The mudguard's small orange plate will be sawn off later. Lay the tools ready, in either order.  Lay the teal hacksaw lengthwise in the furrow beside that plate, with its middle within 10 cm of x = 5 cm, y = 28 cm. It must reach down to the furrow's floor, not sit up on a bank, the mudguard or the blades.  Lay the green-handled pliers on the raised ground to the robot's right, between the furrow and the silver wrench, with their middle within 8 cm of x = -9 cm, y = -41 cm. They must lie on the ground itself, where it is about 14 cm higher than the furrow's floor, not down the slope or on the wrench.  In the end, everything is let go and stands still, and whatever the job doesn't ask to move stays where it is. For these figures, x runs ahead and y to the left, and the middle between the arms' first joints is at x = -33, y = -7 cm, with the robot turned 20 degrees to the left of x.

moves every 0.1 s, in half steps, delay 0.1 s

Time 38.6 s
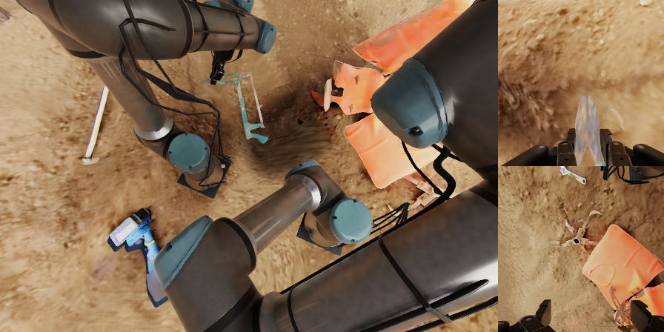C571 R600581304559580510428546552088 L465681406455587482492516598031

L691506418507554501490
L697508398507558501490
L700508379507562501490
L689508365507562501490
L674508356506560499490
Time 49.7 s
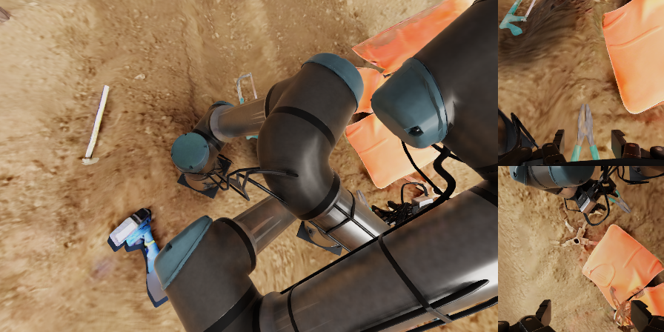C571 R600581304559580510428546552087 L611685277486586548597501526056

L502494499
L500494500
L500494500
L500496500
L500496500
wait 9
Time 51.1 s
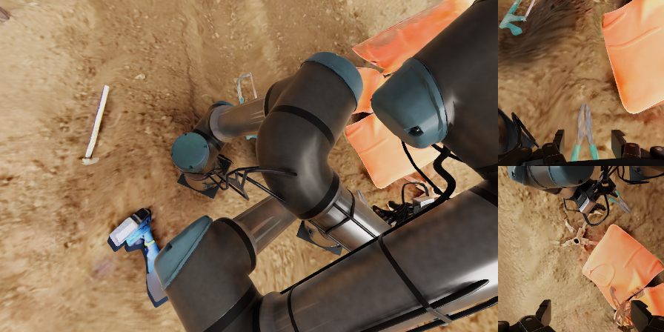C571 R600581304559580510428546552087 L611684277487587548596500526056

hold
hold
hold
hold
hold
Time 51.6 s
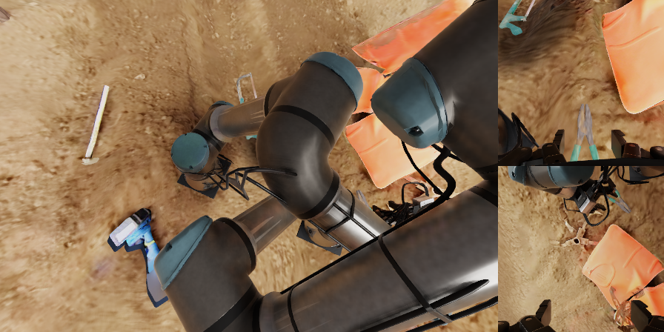C571 R600581304559580510428546552087 L611684277487587548596500526056

hold
hold
hold
hold
hold
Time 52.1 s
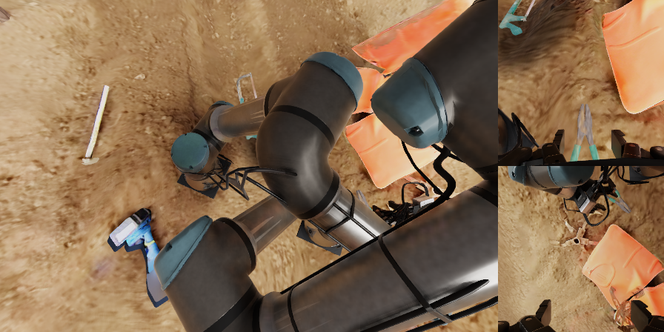C571 R600581304559580510428546552087 L611684277487587548596500526056

done
